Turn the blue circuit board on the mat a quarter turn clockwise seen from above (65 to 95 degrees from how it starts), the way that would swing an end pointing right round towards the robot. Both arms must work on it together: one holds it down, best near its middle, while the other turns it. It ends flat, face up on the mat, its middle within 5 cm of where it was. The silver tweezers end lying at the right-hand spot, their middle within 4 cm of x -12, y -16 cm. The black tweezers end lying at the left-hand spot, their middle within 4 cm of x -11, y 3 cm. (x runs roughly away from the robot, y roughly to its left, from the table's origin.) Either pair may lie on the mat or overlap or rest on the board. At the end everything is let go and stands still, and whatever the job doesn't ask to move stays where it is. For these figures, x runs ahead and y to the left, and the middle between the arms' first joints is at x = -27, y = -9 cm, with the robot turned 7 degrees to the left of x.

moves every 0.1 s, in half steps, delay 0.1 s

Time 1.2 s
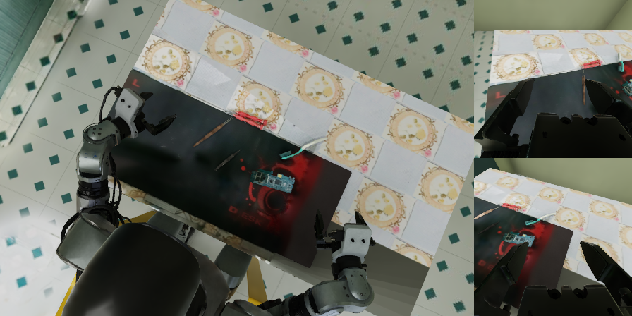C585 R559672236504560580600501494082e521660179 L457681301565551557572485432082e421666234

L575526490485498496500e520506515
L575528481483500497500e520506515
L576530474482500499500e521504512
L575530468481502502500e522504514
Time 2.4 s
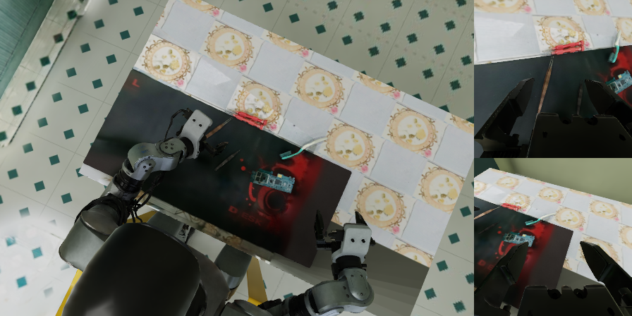C585 R559672236504560580600501494082e521660179 L488696285555573540573480435082e431668241

L531514444496516520500e519500509
L527510448498516519500e519500509
L520506453499516518500e519500509
L517504459501516517500e517500508
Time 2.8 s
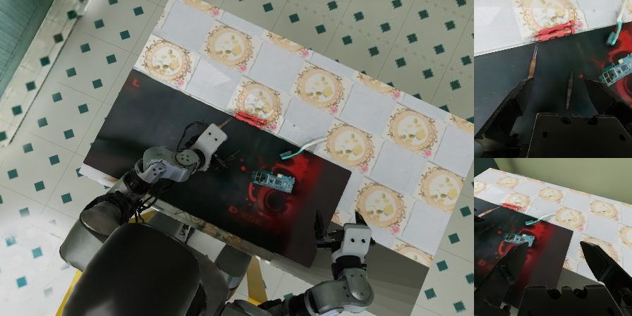C585 R559672236504560580600501494082e521660179 L491698276548581535570488430082e435668242

L516502462502516514500e514500507
L514500469503514512500e514498507
L512498473504512509500e511498506
L511496480503512507500e511498504
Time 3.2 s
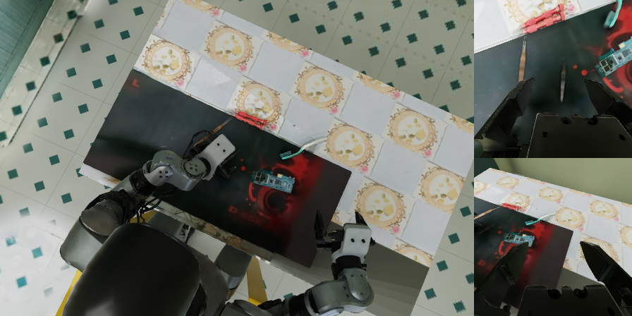C585 R559672236504560580600501494082e521660179 L493700271542585532565496424082e436668243

L510496484503510505500e509498505
L508496490502506504500e509500505
L507496492e505500502
L507494497
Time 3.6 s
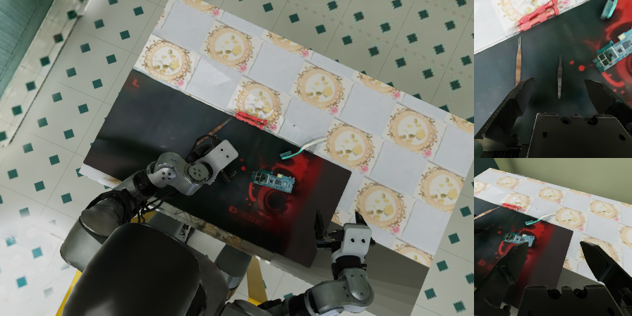C585 R559672236504560580600501494082e521660179 L493700268540586532563500422082e437668244

L510494498
L510494498
L508494498
L506496499
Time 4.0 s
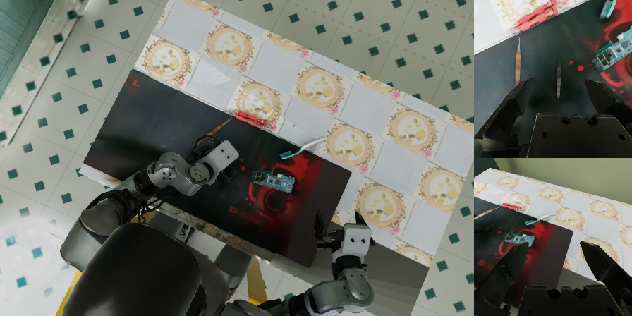C585 R559672236504560580600501494082e521660179 L493699268540586532562500422082e438668244

L504496500
hold
hold
hold
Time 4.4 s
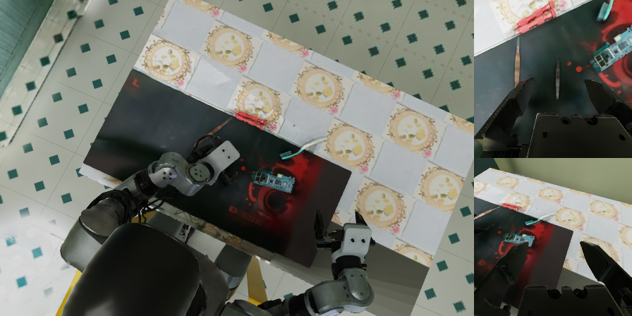C585 R559672236504560580600501494082e521660179 L494699268541586532562500421082e438667244

hold
L500506500502500499460
L500512500502500499460
L499512503502498499467
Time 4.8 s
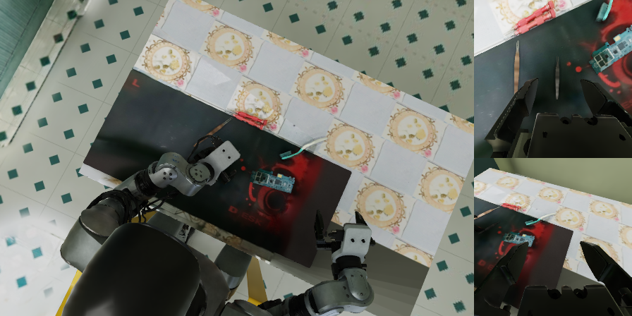C585 R559672236504560580600501494082e521660179 L494699268541585532562499421058e438667244

L498514505500498500486
L497516503501498502495
L497514503
L497514503e488496508
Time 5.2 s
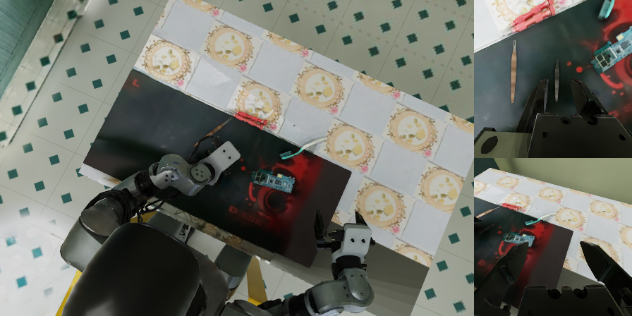C585 R559672236504560580600501494082e521660179 L495701268542585532562499421035e437667244

L497518503e487496506
L499514503
L501512502502498499500
L497514503
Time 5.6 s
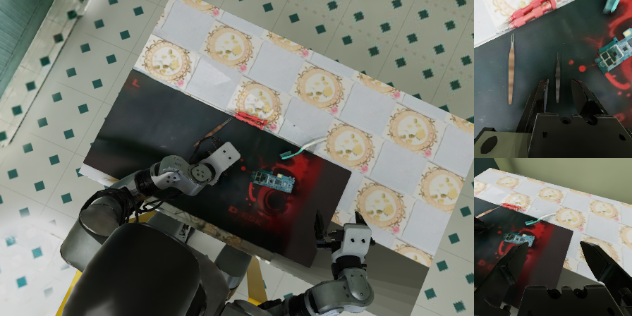C585 R559672236504560580600501494082e521660179 L494704268541586532562500422035e436667245

L497514503
L497514503
L497516503500496500500
L495514504
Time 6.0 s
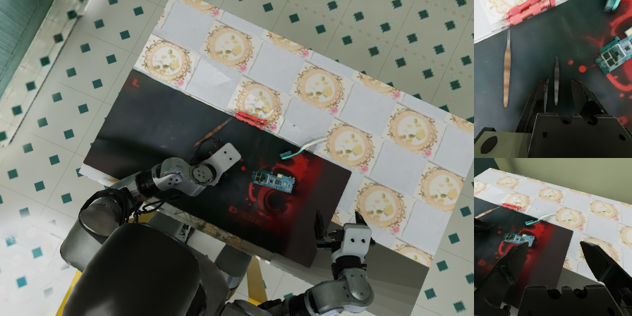C585 R559672236504560580600501494082e521660179 L495706268541585532562499422035e436667245

L495510504
L495508504
L495510504
L495510504
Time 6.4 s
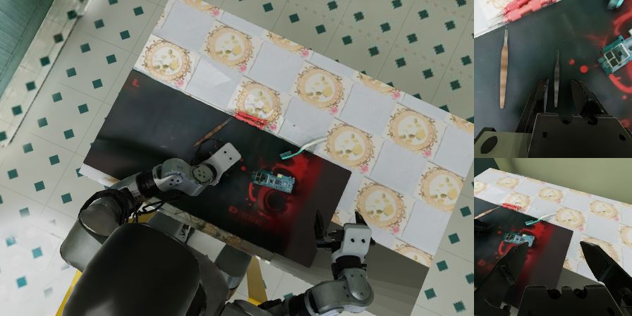C585 R559672236504560580600501494082e521660179 L495707268541585532563498423035e435667244

L495508504
L495508503
L493508503
L493510503
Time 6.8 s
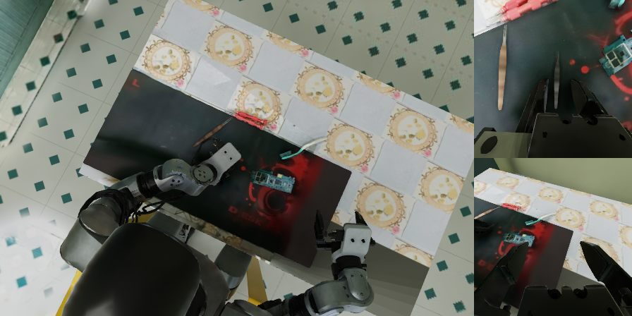C585 R559672236504560580600501494082e521660179 L495708268542585532563498423035e435667244

L500500500500500500500
L500500500
hold
hold
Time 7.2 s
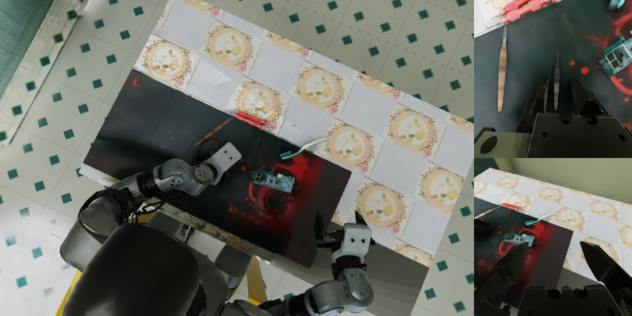C585 R559672236504560580600501494082e521660179 L496708268542585533563498423035e435667245

L498504501500500500480
L498506501500500500480
L498506501500500500475
L497506499501500502484
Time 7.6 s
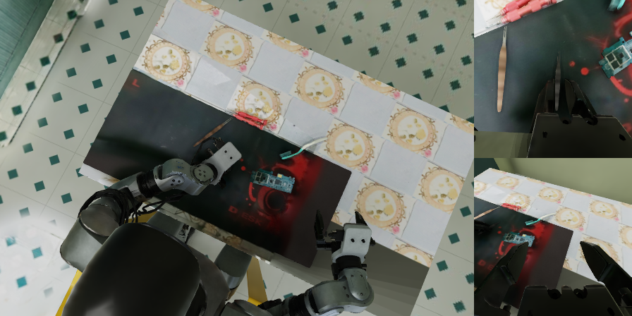C585 R559672236504560580600501494082e521660179 L496708269543584533564498423011e435667245

L497504497501500502495
L495504498501500502495
L496506500501500502495
L495492498
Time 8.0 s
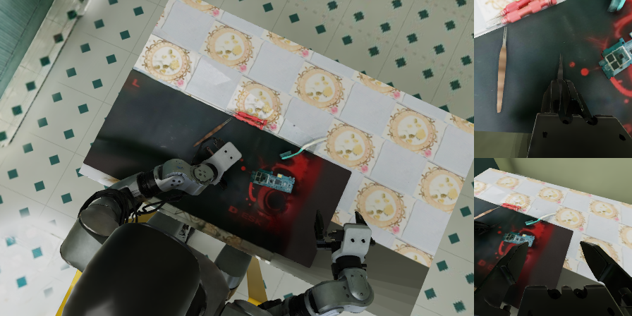C585 R559672236504560580600501494082e521660179 L496708269543584533564498423006e435667245

L497480497
L497454497
L503430501
L504444500
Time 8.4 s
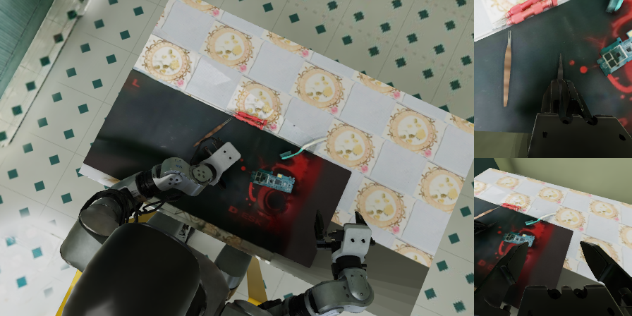C585 R559672236504560580600501494082e521660179 L495704268541585533564499423006e436667244

L503472501
L501490502
L503494501
L503494503
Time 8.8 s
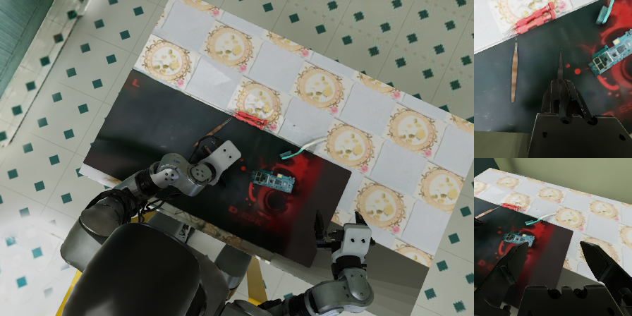C585 R559672236504560580600501494082e521660179 L495700268542585532563498423006e438667245

L503494503
L503494501
L503496501
hold
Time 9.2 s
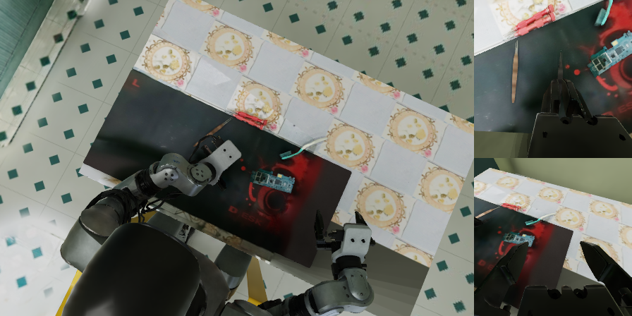C585 R559672236504560580600501494082e521660179 L495699268542585532563498423006e438667245

hold
hold
L475498494500502500495
L452496487501504502495
L434492480501506502495
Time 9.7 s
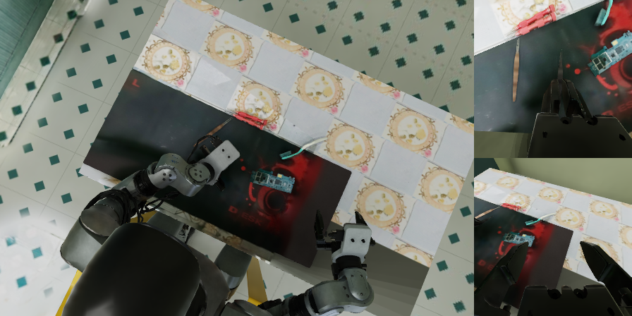C585 R559672236504560580600501494082e521660179 L493699268542585532563498422006e435667244

L429488480502508499495
L432488481502508499495e416474495
L434494482501508497495e414466489
L442502480500506496495
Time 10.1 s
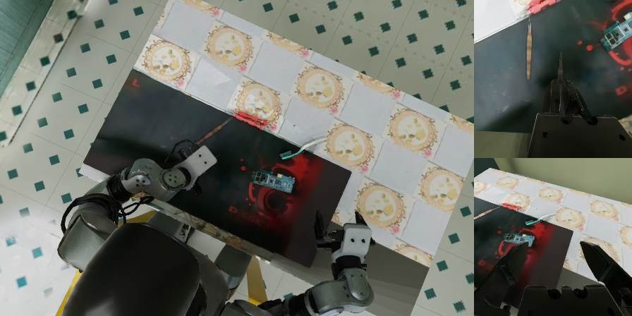C585 R559672236504560580600501494082e521660179 L479698265542585531560500420006e422664241

L447506485
L464502499505502497495
L481512502
L489524505
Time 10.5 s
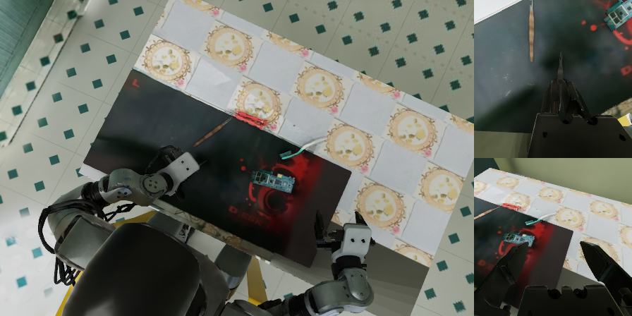C585 R559672236504560580600501494082e521660179 L471699261544585529558498419006e411659238

L487532501
L486530502
L487526501
L487520501
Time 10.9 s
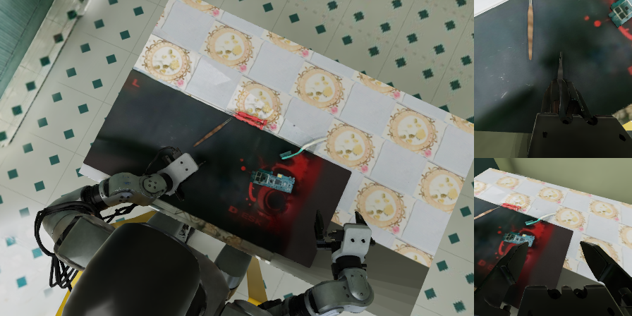C585 R559672236504560580600501494082e521660179 L471703261545584530558498419006e409658236

L488520499
L488522499
L489524501
L491520500
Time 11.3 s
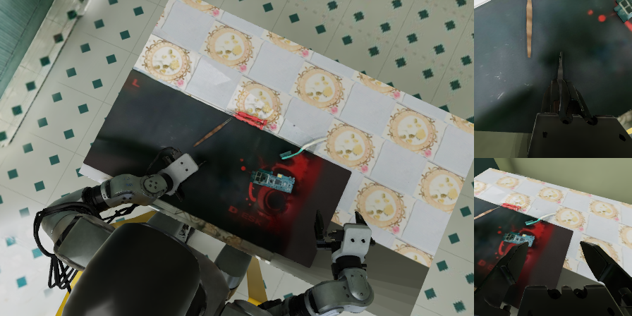C585 R559672236504560580600501494082e521660179 L470706262545584530558498419006e409658236

L491514500
L493508499
L493506499500500504521
L493506499500500504521
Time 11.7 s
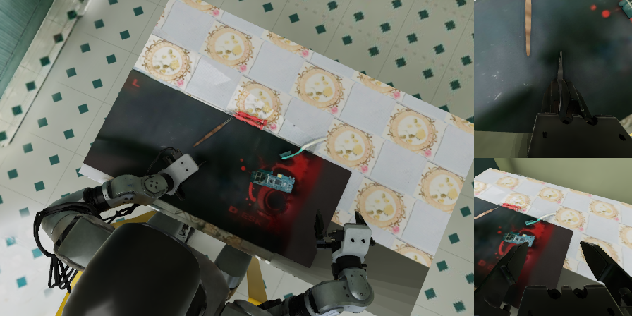C585 R559672236504560580600501494082e521660179 L470707262545584530558498419009e409658236

L492506497500500504515
L492504497
L495502498
L498502501
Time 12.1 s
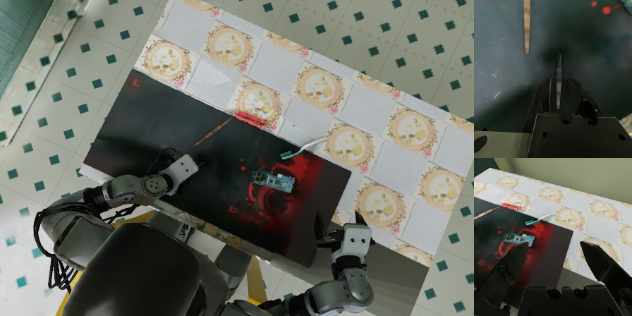C585 R559672236504560580600501494082e521660179 L470708261544585530558498418026e409658235

hold
hold
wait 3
L501470502
L500442504
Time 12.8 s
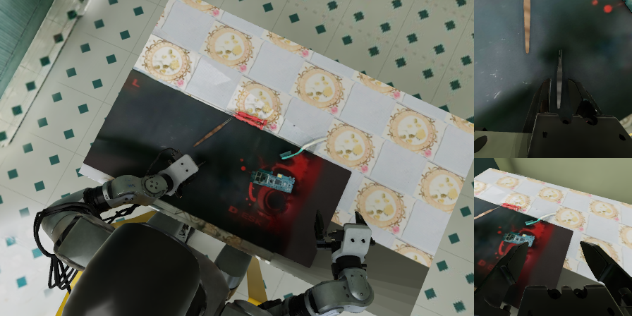C585 R559672236504560580600501494082e521660179 L469707261543585530558499418026e410658236

L514436525498500496508
L521452550497500499508
L520468559496500500505
L514490551493498503508
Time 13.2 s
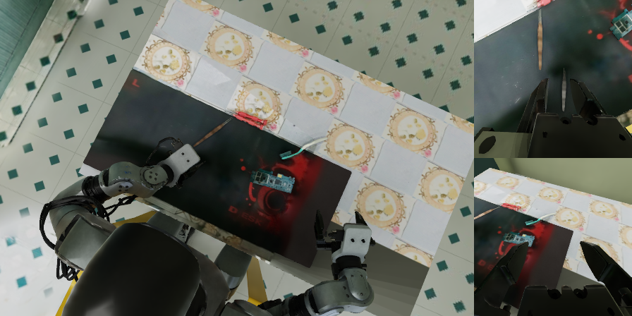C585 R559672236504560580600501494082e521660179 L472698268544584532558500418034e413659242

L510504541495498503508
L509508538
L508508532
L505506531
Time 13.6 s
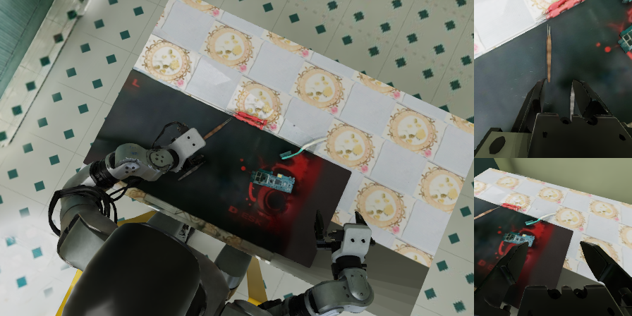C585 R559672236504560580600501494082e521660179 L475697276543585530558499419041e417659248

L504504522
L503502521500498500500
L505500520
L506498522
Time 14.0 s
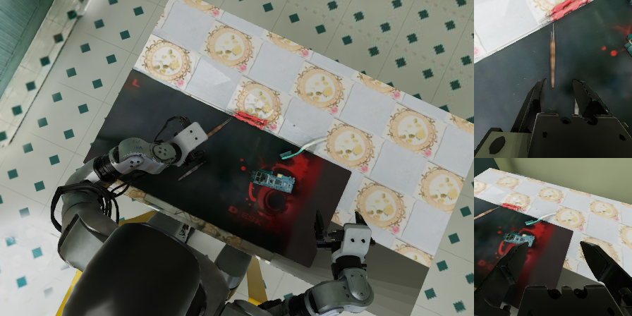C585 R559672236504560580600501494082e521660179 L475699279543586529558499419041e419658251

L506498522
L506498522
L503498516
L501498513
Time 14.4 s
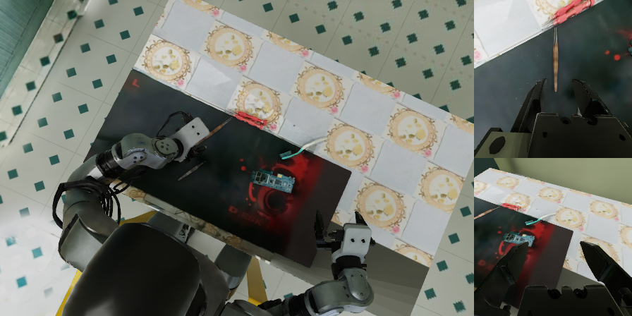C585 R559672236504560580600501494082e521660179 L476699282542586529558499419041e420658252

L500496509
L500494509
L502494508
L502494508
L501494506
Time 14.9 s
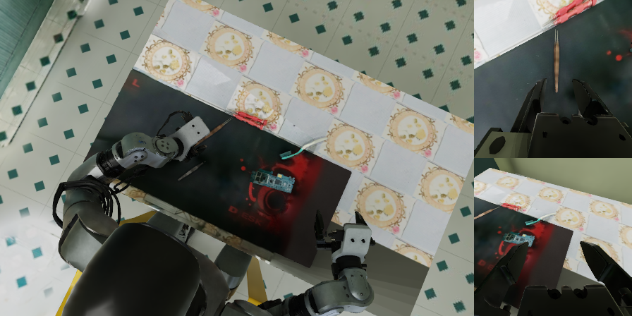C585 R559672236504560580600501494082e521660179 L476699282542586529558499419041e420658253

L500496504
hold
hold
hold
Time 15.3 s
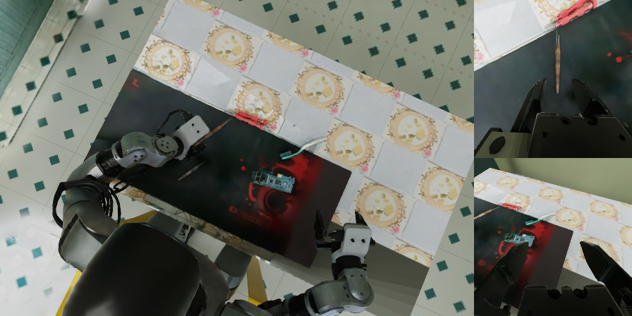C585 R559672236504560580600501494082e521660179 L476699283542585530559499419041e420658253

L501506502500498500493
L503512503500498500493
L503512503
L504514500
L504514500
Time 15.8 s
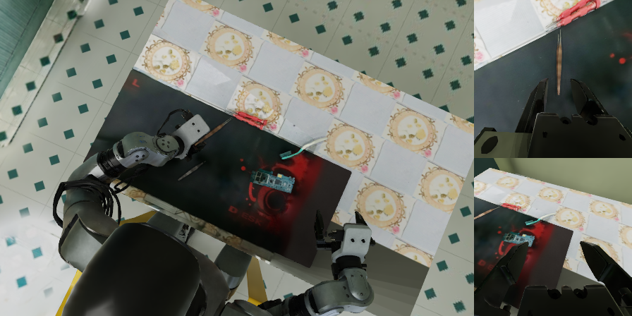C585 R559672236504560580600501494082e521660179 L476700284542585531560500420035e420658253

L504512498
L504514500
L504516500498502501500
L503514501
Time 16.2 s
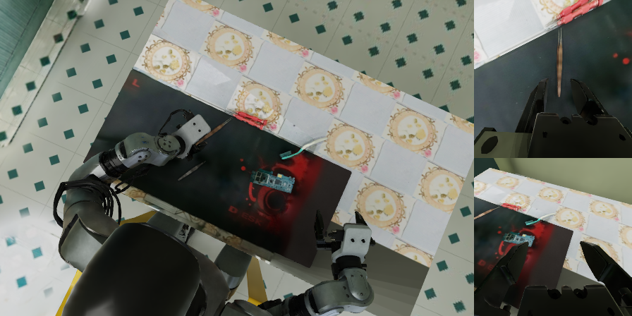C585 R559672236504560580600501494082e521660179 L477702284542585531560499420035e421658253

L502514499
L501516497
L501518497
L500518496
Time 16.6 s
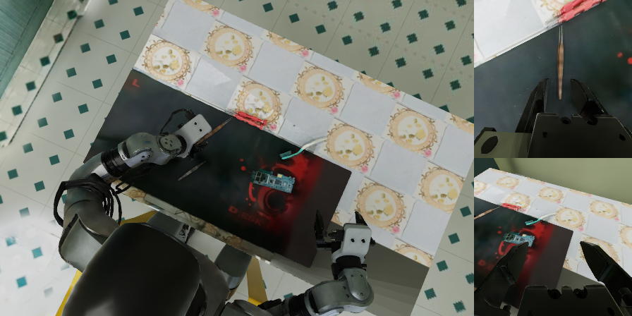C585 R559672236504560580600501494082e521660179 L477704285542586530559499419035e421658253

L500520496
L502520495
L502516495
L500512496
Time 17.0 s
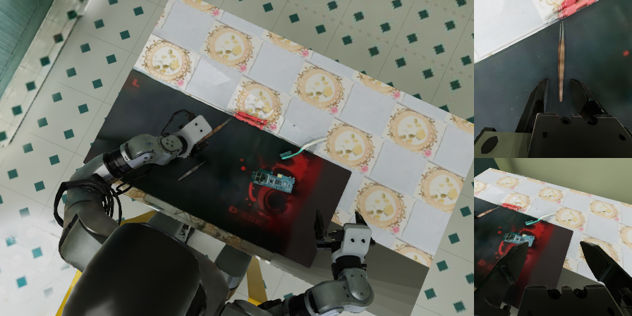C585 R559672236504560580600501494082e521660179 L477707285542585530559499419035e421658253

L500510496
L500510496
L499512494
L501510493
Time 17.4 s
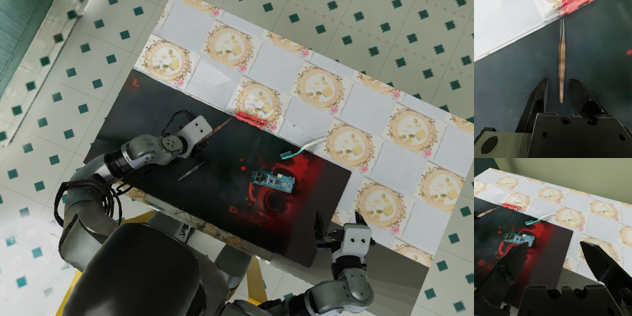C585 R559672236504560580600501494082e521660179 L477708285542585530559500419035e421658252

L501510493
L499512494
L499512494
L500500500500500500500
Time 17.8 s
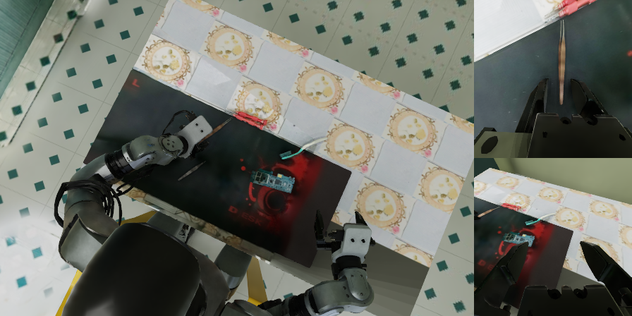C585 R559672236504560580600501494082e521660179 L478708285543585531559500420035e421659252

L500500500
hold
hold
L501504497500500500480
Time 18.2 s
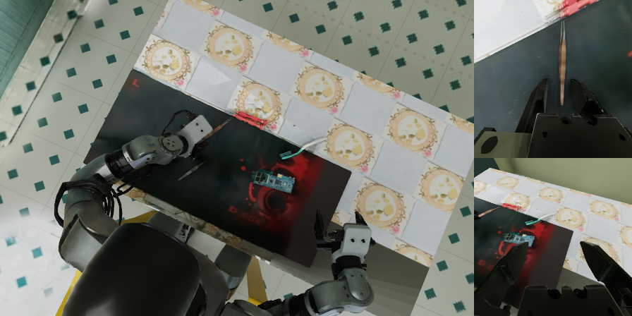C585 R559672236504560580600501494082e521660179 L478708285543585531559500420035e421659252

L501506497500500500480
L501506497500500500475
L499506498500500500484
L500506496498500501494
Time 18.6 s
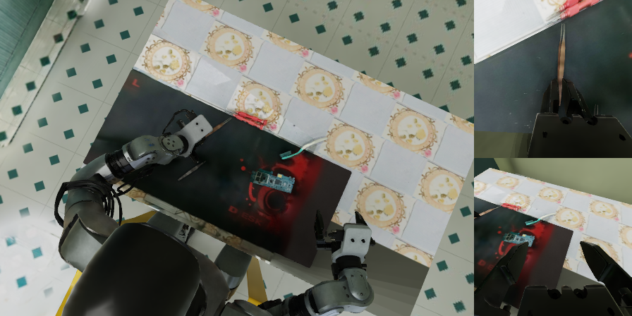C585 R559672236504560580600501494082e521660179 L478708286543584532560500420007e421659252

L499506494498500501495
L497506495498502501495
L499492494
L497482495
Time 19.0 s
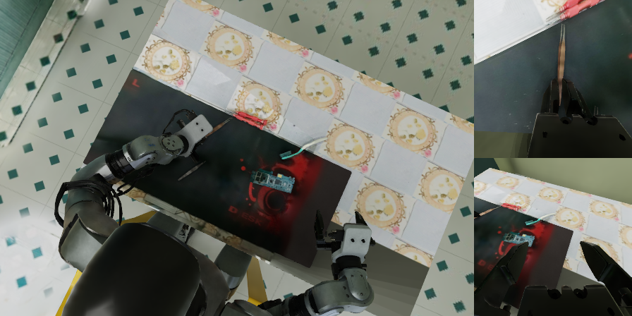C585 R559672236504560580600501494082e521660179 L478708286543584532560500420007e421659252

L497454495
L503430501
L504444500
L502472499
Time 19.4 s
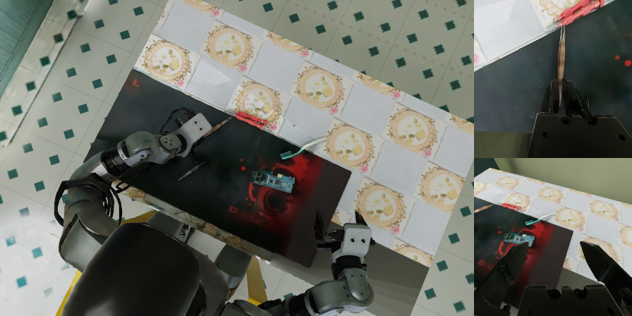C585 R559672236504560580600501494082e521660179 L478701285543585531559499419007e421658253

L500490500
L501494502
L501494502
L503494501
L503496501
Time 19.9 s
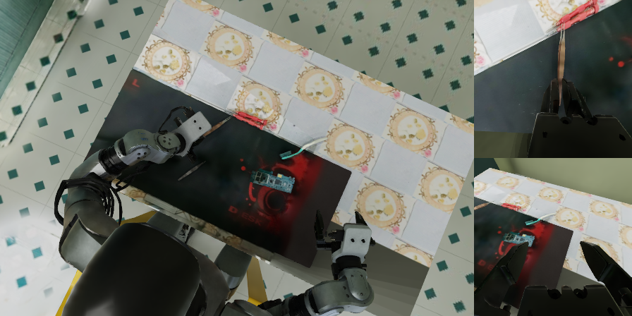C585 R559672236504560580600501494082e521660179 L478699285543585530559499419007e421657254

hold
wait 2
L507498486500508500495
L513498470500518500495
L522498448500532500495
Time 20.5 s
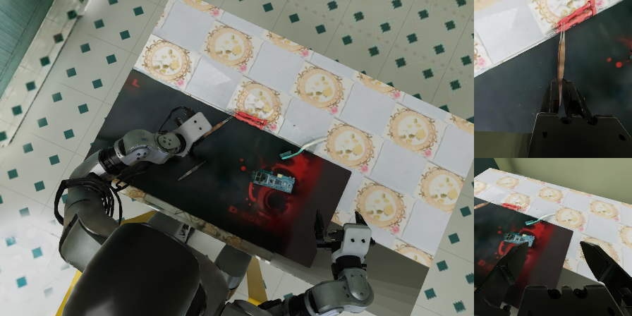C585 R559672236504560580600501494082e521660179 L478698284544585530557499418007e421657254

L527498435500540500495
L530498431501542502495
L529498429501544502495
L528500428501544502495
